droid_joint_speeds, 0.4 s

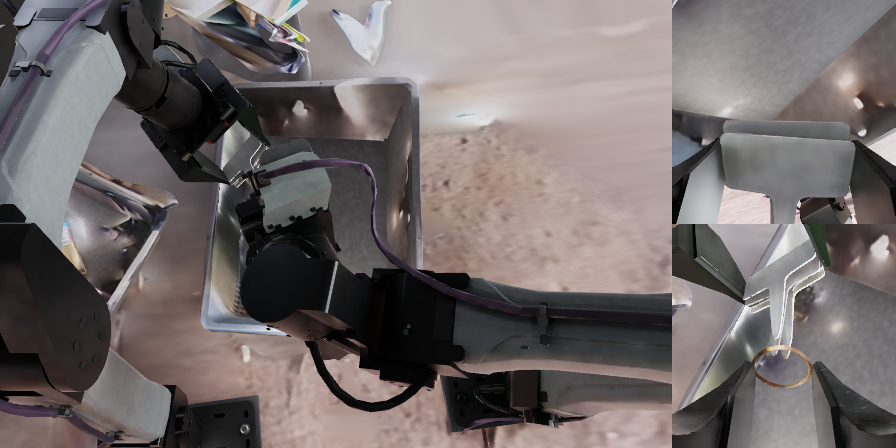R joints 73 73 46 2 52 23, 221 66 226, 91 31 -26, 31 -95 -6, 31. L joints -8 101 89 -70 21 -41, 315 103 184, 9 -38 -92, 50 -78 37, 63. Camera -5 24 720, 37 -5 -93, -13 -99 0

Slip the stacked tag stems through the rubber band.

[-0.01, 0.04, 0.02, 0.02, -0.01, -0.01, 0.73, 0.00, 0.00, 0.00, 0.00, 0.00, 0.00, 0.74]
